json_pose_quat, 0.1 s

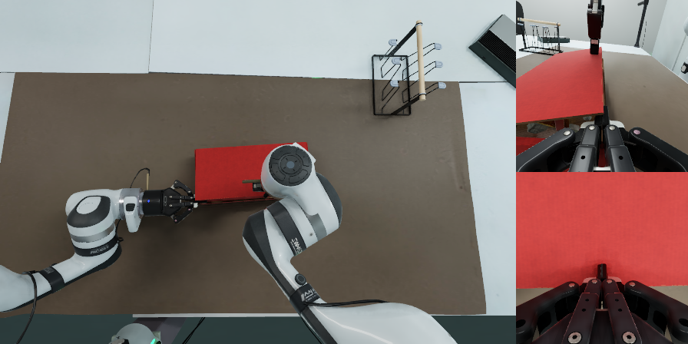R 524 -54 132, -1 -1 -100, 7 -100 1, 0. L 485 157 98, 6 -98 -17, -99 -7 9, 4. Camera 458 11 882, 15 -2 -99, 1 -100 2
{"right": {"position": [0.524, -0.054, 0.132], "rotation": [0.004, 0.999, 0.033, -0.005], "gripper": 0.000}, "left": {"position": [0.485, 0.157, 0.098], "rotation": [0.464, 0.579, -0.498, 0.449], "gripper": 0.004}}

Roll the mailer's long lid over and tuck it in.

{"right": {"position": [0.525, -0.055, 0.122], "rotation": [-0.001, 0.999, 0.036, 0.001]}, "left": {"gripper": 0.002}}
